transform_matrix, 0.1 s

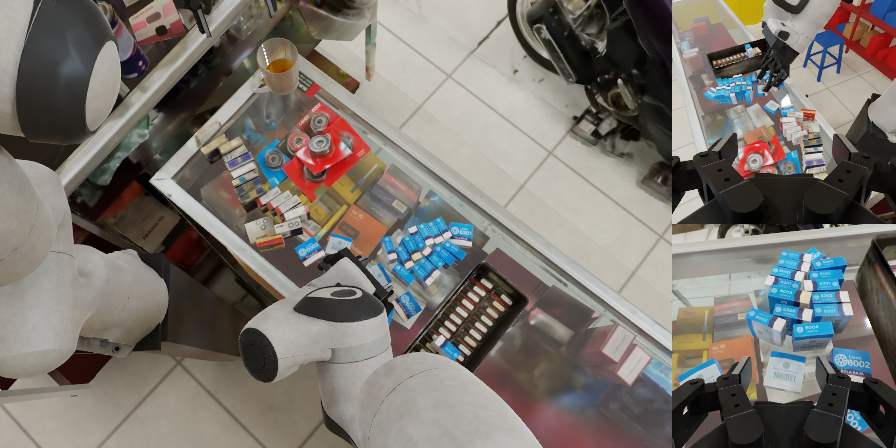R 299 63 49, 63 -10 -77, -17 -99 0, 58. L 417 411 313, -40 -67 -63, -86 51 0, 85. Camera 131 8 968, 21 17 -96, 63 -78 0
right matrix: 0.757 -0.168 0.632 0.299 -0.131 -0.986 -0.105 0.063 0.640 -0.004 -0.768 0.049; gripper: 0.058
left matrix: -0.321 -0.859 -0.400 0.417 -0.541 0.512 -0.667 0.411 0.778 0.002 -0.629 0.313; gripper: 0.085

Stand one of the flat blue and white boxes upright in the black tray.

right matrix: 0.758 -0.168 0.631 0.300 -0.131 -0.986 -0.106 0.067 0.639 -0.002 -0.769 0.026
left matrix: -0.321 -0.859 -0.400 0.417 -0.541 0.513 -0.667 0.411 0.778 0.002 -0.629 0.313
